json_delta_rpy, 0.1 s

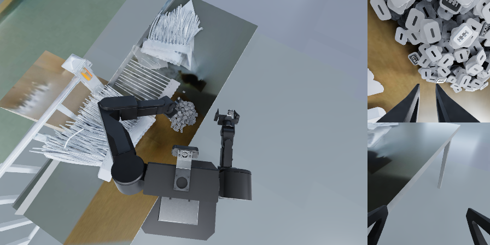R 446 -229 73, 93 1 -36, 1 -100 0, 99. L 389 125 32, -13 -2 -99, -62 -78 9, 20. Camera -5 4 1212, 29 2 -96, 10 -99 1

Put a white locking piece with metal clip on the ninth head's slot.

{"left": {"position": {"x": -0.3, "y": 0.0, "z": -0.6}}}
